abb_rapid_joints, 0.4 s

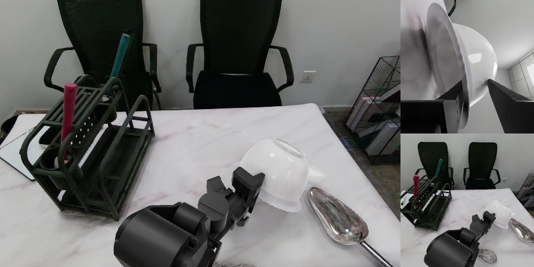R joints -63 98 13 86 15 -89, 353 125 137, 98 20 1, 0 -3 100, 32. Camera 36 -80 642, 40 59 -70, 84 -55 1
MoveAbsJ [-63.2,98.3,12.7,86.4,15.5,-88.6], vmax, fine, tool0;
g_MoveTo 31.8;

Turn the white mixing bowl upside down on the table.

MoveAbsJ [-62.5,99.2,10.9,86.2,16.5,-88.3], vmax, fine, tool0;
g_MoveTo 37.4;
